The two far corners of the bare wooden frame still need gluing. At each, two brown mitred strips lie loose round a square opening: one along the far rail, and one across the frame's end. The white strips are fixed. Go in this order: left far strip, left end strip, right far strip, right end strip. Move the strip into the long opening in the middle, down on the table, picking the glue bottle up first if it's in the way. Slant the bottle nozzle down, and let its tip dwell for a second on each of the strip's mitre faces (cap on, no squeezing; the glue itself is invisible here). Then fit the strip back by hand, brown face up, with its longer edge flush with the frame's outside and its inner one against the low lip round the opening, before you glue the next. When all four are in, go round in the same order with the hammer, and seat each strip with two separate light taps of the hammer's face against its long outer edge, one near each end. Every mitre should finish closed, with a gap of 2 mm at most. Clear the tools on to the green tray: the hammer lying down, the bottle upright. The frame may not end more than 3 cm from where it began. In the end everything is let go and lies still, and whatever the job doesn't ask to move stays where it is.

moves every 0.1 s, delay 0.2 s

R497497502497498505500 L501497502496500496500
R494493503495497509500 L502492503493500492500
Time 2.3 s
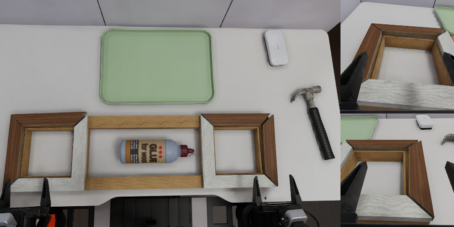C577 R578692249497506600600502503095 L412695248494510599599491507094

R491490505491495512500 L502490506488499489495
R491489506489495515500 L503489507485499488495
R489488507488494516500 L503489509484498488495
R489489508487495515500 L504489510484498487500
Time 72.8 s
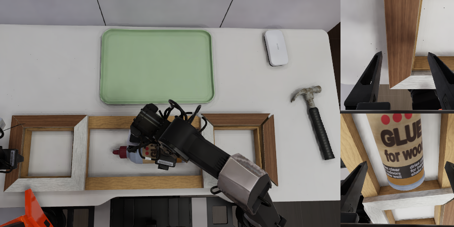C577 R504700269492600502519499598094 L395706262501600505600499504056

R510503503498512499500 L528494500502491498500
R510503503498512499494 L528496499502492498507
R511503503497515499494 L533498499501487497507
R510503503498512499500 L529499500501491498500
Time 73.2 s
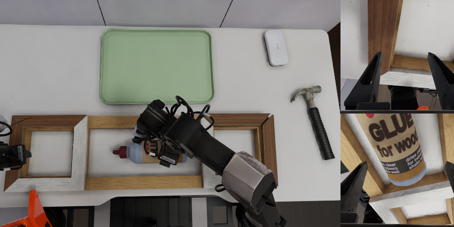C577 R507700270492600502535501593093 L404703263502600508598496522058

R510502503498512500500 L529499500501492498500
R511502503497515500500 L534499501501488497500
R511503503498513499500 L528499501502491497500
R510503503498512499500 L529499501501491497507
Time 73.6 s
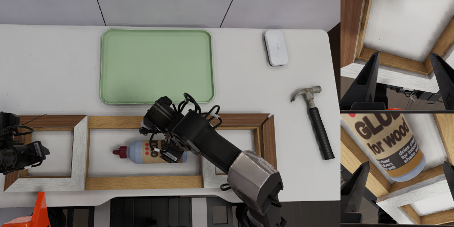C577 R510700271492600501550503586089 L415703263504600509592493537063

R511503503497515499500 L533499500500487496507
R510503503498512499500 L528500500500492497500
R510503503498512499495 L529500502500492497505
R511503503497515500495 L534500502500487496500
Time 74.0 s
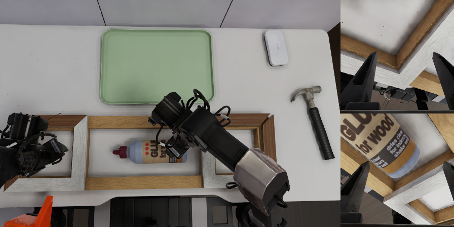C577 R514700273492600501568505573089 L429703263508599510582488555069

R510503503497512500500 L528500502500491496500
R511502503498513499500 L528500502499492496500
R511502503497515499500 L533500502498487496500
R510503502497512499500 L529501502498491497500
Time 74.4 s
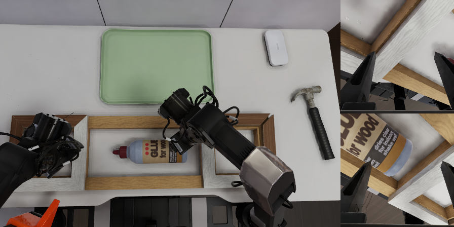C577 R518700275492600501581506559084 L440703264511599511571484569073

R510503502497513500500 L529502502498491497507
R511503502497515500500 L534501502497487495507
R510503503498512499500 L529501502498491496500
R510503503498512499494 L529501502497491497500
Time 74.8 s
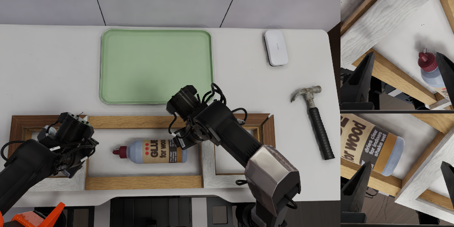C577 R521699276492600500591508542084 L452703265515598511556482581078

R511503503497515499494 L534501501496488496500
R510503503497512500500 L528501501497492497500
R510503502497512500500 L528502502496491497507
R512503503497516499500 L534501502495487496507
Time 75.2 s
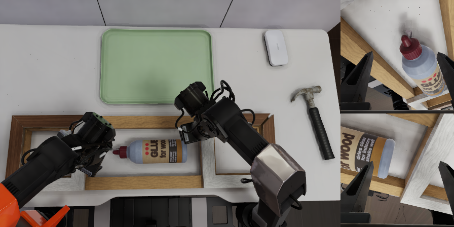C577 R525699278492600500597508524079 L464702265519598510541483590080

R510503503498512499500 L528502501496491497500
R510503503498512500500 L529503501495491497500
R511503503497515500500 L534501502493487496500
R510503502497512500500 L528502501495491497500
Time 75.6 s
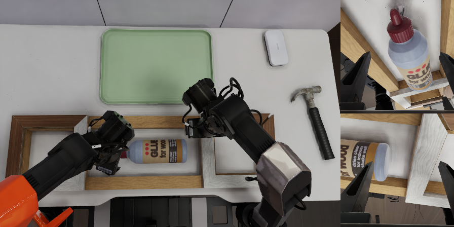C577 R529699280491600500599509505079 L475702266523597507525487596086

R510503502497513500494 L528504501495491498507
R512503503497517500494 L533502501493488498507
R509503503497512499500 L526502501495492498500
R510502503497512500500 L520504501495494499500
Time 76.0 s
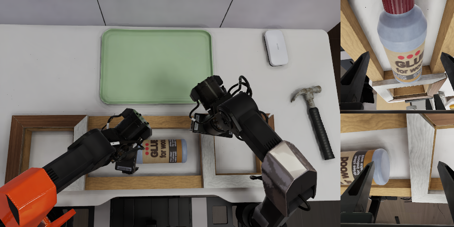C577 R533699281490600500598509485075 L487702266528596504507494600090

R512503503496517500500 L520503501495493499500
R515503505496520500500 L515502502497496499500
R515503504496519500500 L506503500
R515503503496519500495
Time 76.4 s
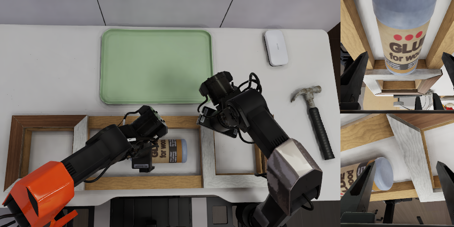C577 R537698284490599500593510463073 L496702267530595501497500600092

R515503503496520500495
R515502504496520500495
R515502504496520500500
R515503504496520500500
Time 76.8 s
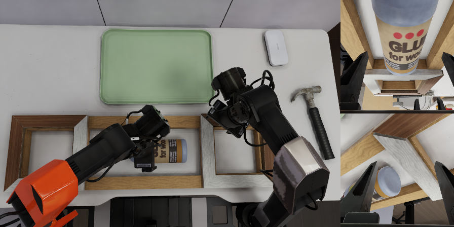C577 R543698286489599500578509438068 L497703267530595500496501600092

R514503504496519500500
R514502504496519500500
R515502503496519500500
R515502504496520501494
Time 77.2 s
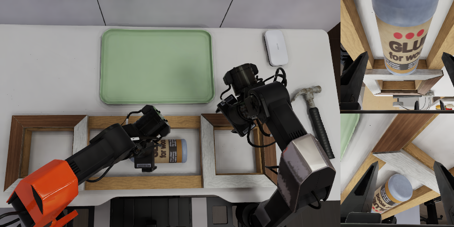C577 R548698288488599500558507419066 L497703267530595500496501600092

R514502504496520501494
R514502505496519500495
R514503505496519501500
R514506505496519501500
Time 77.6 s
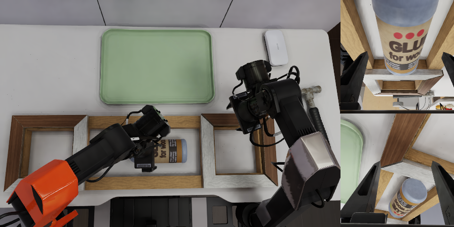C577 R553697290487599500535505407061 L497703267530595500496501600092

R513508504496518500500
R508508503497511500500
R504511501497505500500
R502513500497503500500
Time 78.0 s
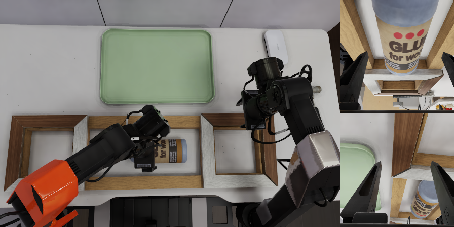C577 R559697292487599502508503400059 L497703267530595500496501600092

R502514499497502500500
R502513499497502500500
R502513499497502501500
R501513499498502501500
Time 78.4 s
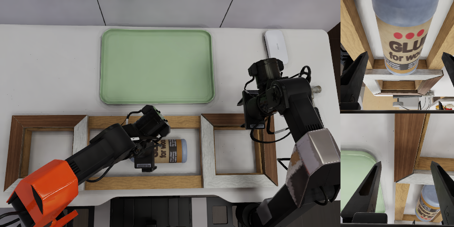C577 R560700293487599502504502400059 L497703267530595500496501600092

R501510499
R501506498
R501505499
R500505499
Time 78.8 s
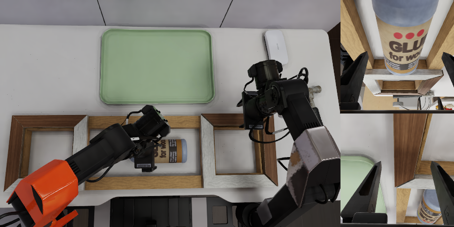C577 R560703293486599501502501400059 L497703267530595500496501600092

R500505499
R500504499
R500503499
R500502499
hold
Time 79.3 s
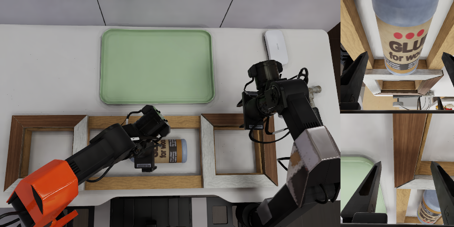C577 R560703293486599501502501400059 L497703267530595500496501600092

hold
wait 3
R501511500499501500500 L503506499500499504500
R501522500 L505512498500499509500
R501524499 L508524499500500507500
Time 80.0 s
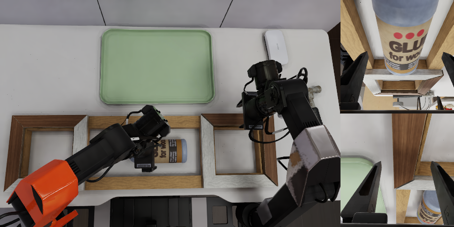C577 R560703293486599500502500400059 L497703267530595500496501600092

R501521499498501499500 L510534500499500503500
R501511500499501500460 L506533500
R500504500500500500460 L504527499
R500500500500500500470 L502515500500500501460
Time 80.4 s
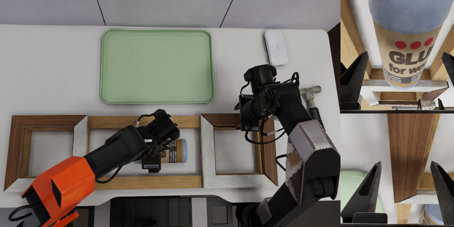C577 R561712293486599498500499400052 L500711267524597500495501600092

R500500500500499500479 L500506500500501501460
R500499500501499500479 L500501500500500500469
R500499501501500500479 L500501500500500500478
L500501500500500500479
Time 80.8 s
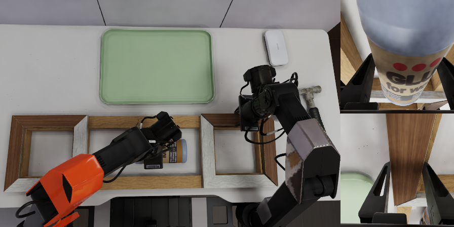C577 R561713293486599498500498400037 L501716267523597500495501600070

L500501500500500500480
L500501500500500500480
R500491500
R499482501
R499478502
R499478502
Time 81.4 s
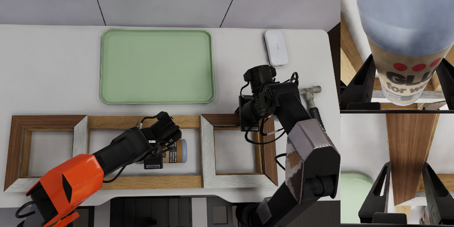C577 R561711292486599497500497400037 L501716267523597500495501600068

R500486501 L500490500
R499494501 L500479500
L500474501
L504470503502500497490
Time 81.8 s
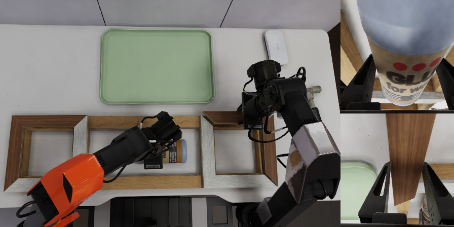C577 R561705293486599498500498400037 L500716267522597500495502600068

L506472504503500496490
L504476502502500497490
L504482502502500497490
L504484502502500497490
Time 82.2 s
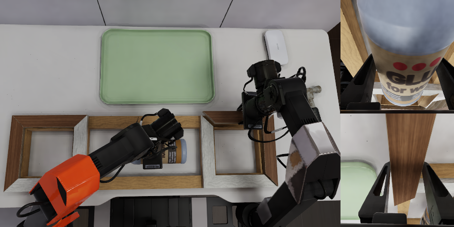C577 R561705293486599498500498400037 L499708266519598498495503600068

L503484502502500497490
L503483502502500497490
L503482502502500497490
L503483502501500497490
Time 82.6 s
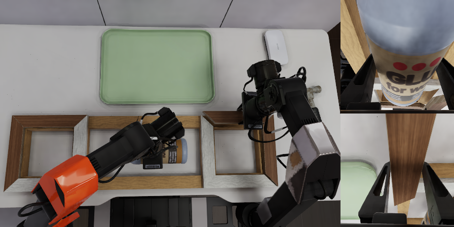C577 R561705293486599498500498400037 L499706266519598498496503600068

L503485502501500497490
L504488502502500496490
L503490502502499496490
L502490501502499497490
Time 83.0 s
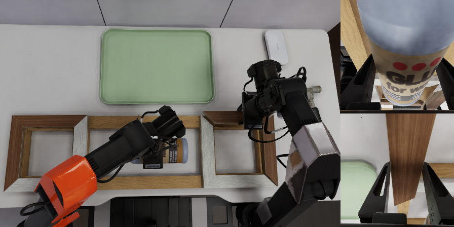C577 R561705293486599498500498400037 L500703266519598498496503600068

L502489501502500497490
L502489501502500497490
L503489501502500496490
L502491501501500497490
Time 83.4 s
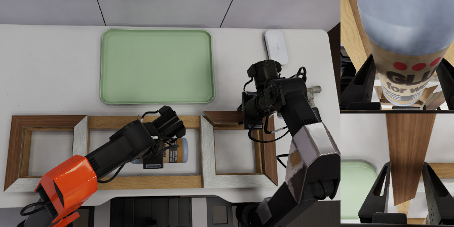C577 R561705293486599498500498400037 L500703266519598498495503600068

L501494501
L500497500
hold
hold
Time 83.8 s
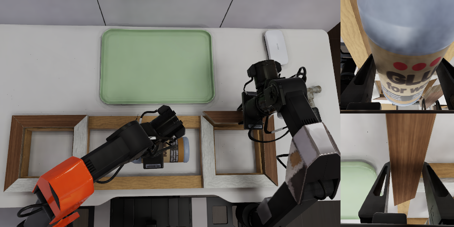C577 R561705293486599498500498400037 L500701267522598499495502600068

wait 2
L493497501497505499490
L487493501495510498490
L479490503493512496490
L476487503491513494490
R486500496500499499490 L474486503492512492490
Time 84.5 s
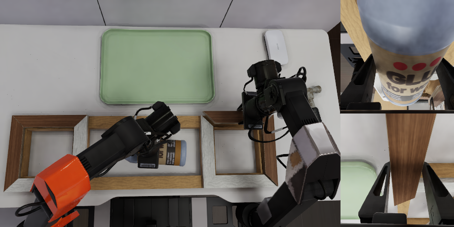C577 R561705293486599498500498400037 L497699265524597491507507599068

R472500492 L474487504492511490490
R476500493 L483492502495506493490
R476500493 L486494501496503495490
R471501492 L487493499496507492490
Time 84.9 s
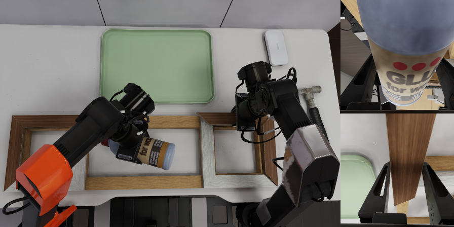C577 R555705291486599498500498400037 L488694266533592477527515595068

R462501489 L483492500496507490490
R477501493 L487496501497502495490
R478501493 L488495499497502494490
R471502492500500499490 L487493499497505491490
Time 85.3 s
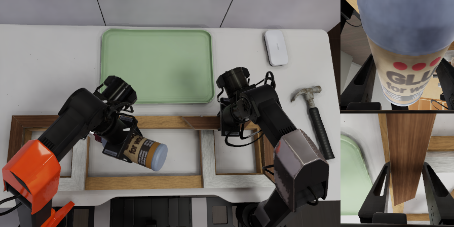C577 R544704287486599498500498400037 L483691267540587471537514592068

R462502490 L483492500497504490490
R476502495 L489496500498502494490
R477503494 L489496499498501493490
R470502493 L487494498498503489490
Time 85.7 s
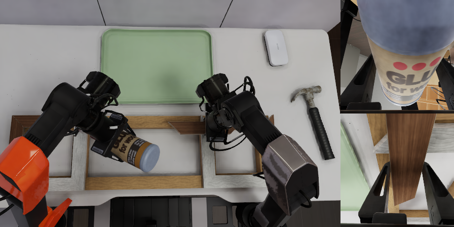C577 R533704284487599498500499400037 L479688267548581467544510589068

R461502489 L483493500499503488490
R476503493 L489495500498501493490
R478504494500499498490 L490496499498500493490
R472503493 L489496498500501489490
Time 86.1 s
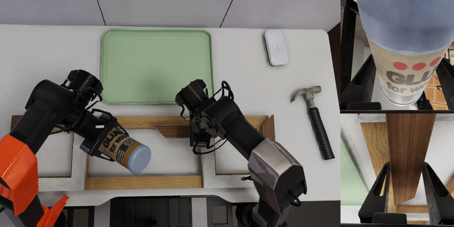C577 R522704281486599499500499400037 L474686267557574465550503587068

R461503489 L485495499501500488490
R475504493 L490496499499500493490
R476505494 L491497499500499493490
R471504492 L490498499501499489490
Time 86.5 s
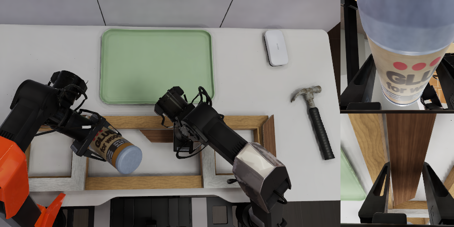C577 R511703277487599500500500400037 L470684267566567465552493585067

R462504489500498500490 L486498500502499487490
R469519491 L485498500504498486490
R477533494 L484498500504496485490
R487530496 L488498499502497489490
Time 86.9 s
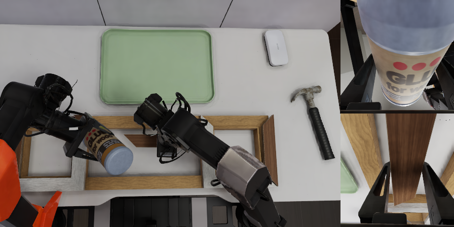C577 R500703274486599500500500400037 L466683267575558469551479584067

R495529497 L488499499503496490490
R499530499 L486499500506495486490
R502526498 L486499500506494488490
R502519498 L490499500503494491490
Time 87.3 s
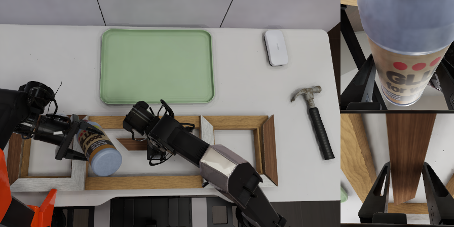C577 R495715273487599499501499400037 L461683267585548476544462582067

R500509499500500500521 L495498499501496495490
R500504500501500500521 L498499499498498498490
R500501500501500500515
L500500500497499499490
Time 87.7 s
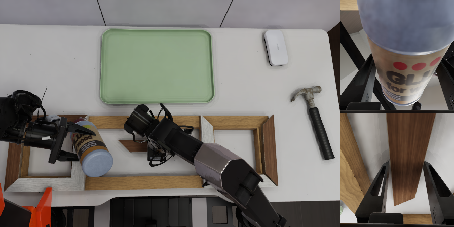C577 R496720273487599499501499400047 L457683268590541484536453580067

L500500500497499499490
R500502499
hold
hold
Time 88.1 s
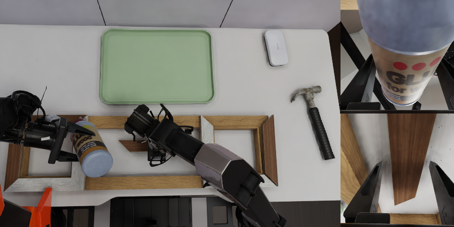C577 R496720273487599499500500400056 L457683267590541484536453580067

hold
R500487500
R500473500
R507465501 L506502494499503500490
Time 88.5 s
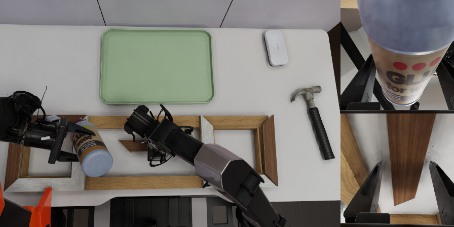C577 R496720273488599499501499400056 L457683267590540484535454582067

R515465501 L511504488499507500490
R519468501 L513505486499509500490
R526475503 L515507483498510500490
R533483502 L517508479497512501490
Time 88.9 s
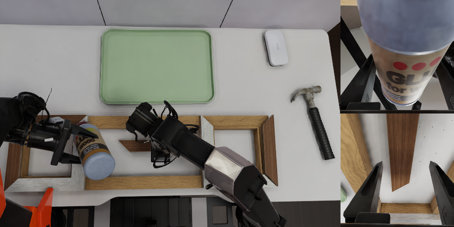C577 R499709272489599499501499400056 L459683265589540479539455580067

R538486500 L518509478497513501490
R537485500 L519509478497513501490
R537484500 L519509478498513501490
R537485500500501502500 L519509477498513501490
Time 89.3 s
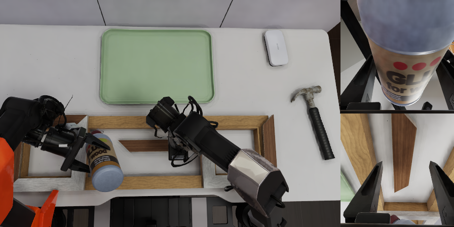C577 R512704273489599499502499400056 L466686258585539465550458576067

R535486500 L517509479498512501490
R531488499 L514509482498510501490
R526490499 L512508486498508501490
R521492499 L510507489499507501490
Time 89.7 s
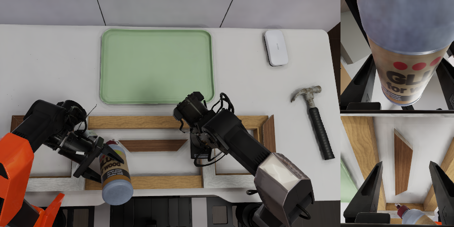C577 R525700273488599499502499400056 L473689250578538451562461568067

R515494499 L507505491499506501490
R512496498 L505506495500503501490
R511496498 L503508498
R510497499500500501500 L502508498500502500490
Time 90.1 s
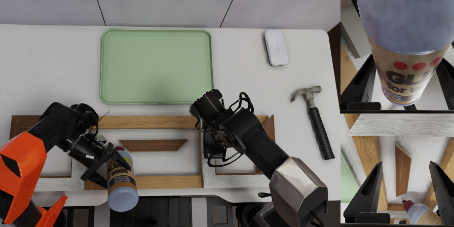C577 R532697273488599500501500400056 L476691246574538444567463564067

R509497499 L501507498
R509497499 L502507498
R509496500 L502507498
R508497500 L502506498
